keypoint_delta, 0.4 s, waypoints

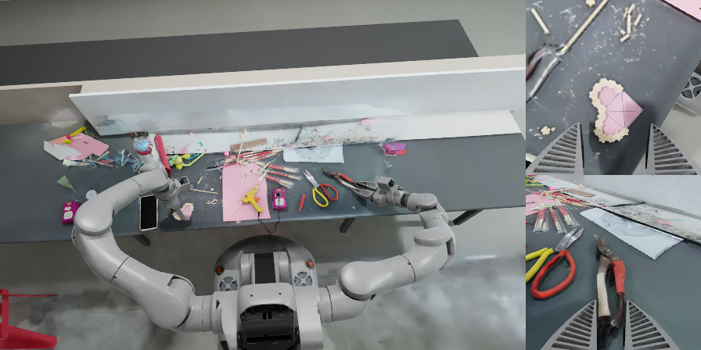R 413 1332 648, -59 60 54, 67 0 74, 32. L -396 1297 528, 0 100 0, 52 0 -85, 79. Camera 1358, -2 88 47, 100 2 0

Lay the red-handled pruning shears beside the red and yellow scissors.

R497510501484499483519499520 L500500500503500496497500503
